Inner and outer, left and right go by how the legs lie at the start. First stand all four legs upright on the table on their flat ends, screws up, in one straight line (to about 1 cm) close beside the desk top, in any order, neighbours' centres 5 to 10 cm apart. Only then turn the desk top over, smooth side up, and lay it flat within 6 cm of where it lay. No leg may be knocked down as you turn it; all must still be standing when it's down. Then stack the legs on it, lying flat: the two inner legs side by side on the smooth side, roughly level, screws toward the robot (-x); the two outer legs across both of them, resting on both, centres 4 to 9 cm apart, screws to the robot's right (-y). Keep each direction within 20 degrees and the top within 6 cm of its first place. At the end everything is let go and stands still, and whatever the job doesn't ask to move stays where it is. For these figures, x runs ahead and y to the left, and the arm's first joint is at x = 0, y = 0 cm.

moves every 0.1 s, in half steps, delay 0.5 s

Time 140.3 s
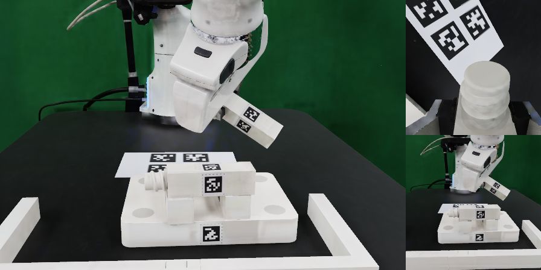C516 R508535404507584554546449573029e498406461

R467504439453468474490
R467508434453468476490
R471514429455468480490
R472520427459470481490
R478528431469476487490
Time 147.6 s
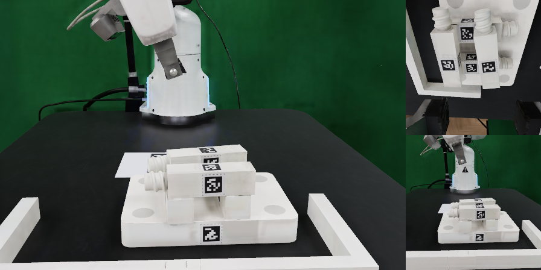C516 R492518375532595501493501600043e486400470

R499506496
R498508494
R498506494
R498506494
R499506493
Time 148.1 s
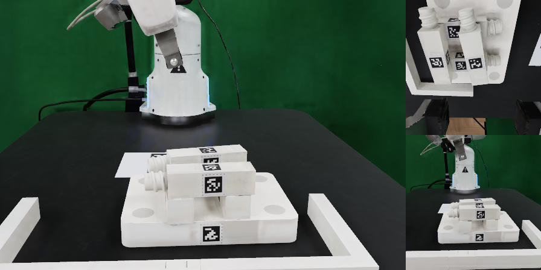C516 R493515379531595503493499600043e486399473

R499506493
R499506493
R499506493
R499506493
R499504493
R499502493
R499500493
R499500493
R499500496
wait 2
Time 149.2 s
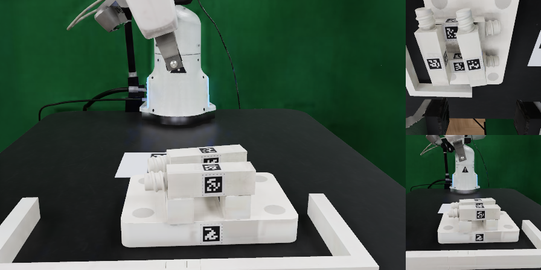C516 R492516379531595503493499600043e486399473

hold
hold
hold
hold
hold
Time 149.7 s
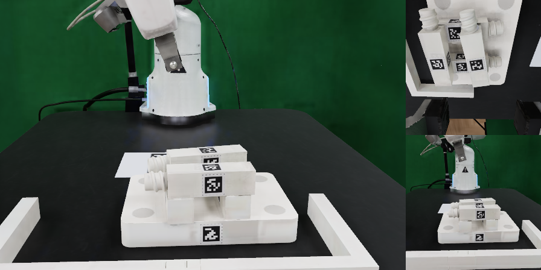C516 R492516378531595503493499600043e486399472

done
